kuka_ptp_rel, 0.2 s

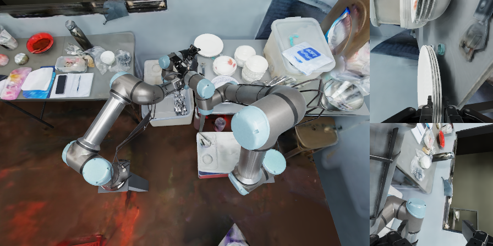R joints 117 -72 121 -205 -86 -272, 532 38 261, 78 47 -40, 34 21 92, 87. L joints 55 -13 51 -200 -109 -84, 838 -136 38, 55 -78 -30, -17 25 -95, 18. Camera -142 7 1076, 38 -1 -92, -6 -100 -1

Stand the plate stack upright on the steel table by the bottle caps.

R: GRIP(87.2)
L: PTP_REL {A1 0.00, A2 0.20, A3 -0.14, A4 -0.06, A5 0.00, A6 0.00}
L: GRIP(0.0)
